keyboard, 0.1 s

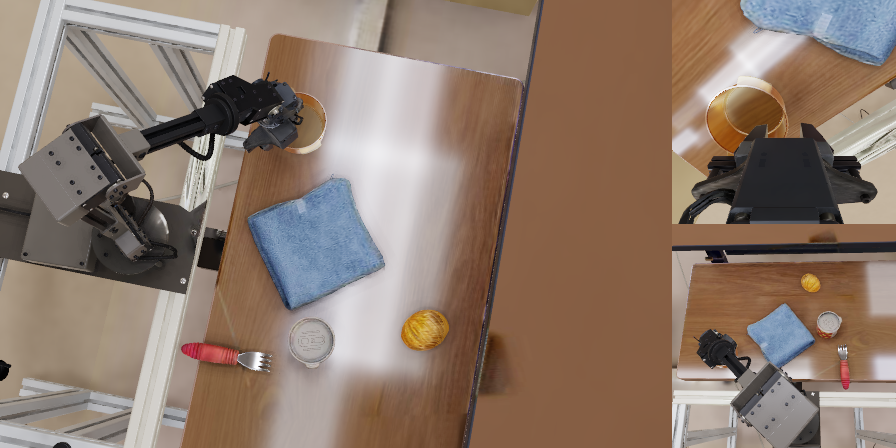R -82 1104 298, 0 100 1, -76 1 -65, 29. Camera 1170, 0 99 15, 100 0 0

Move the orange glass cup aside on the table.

> a1 f1 w1 e2 x1
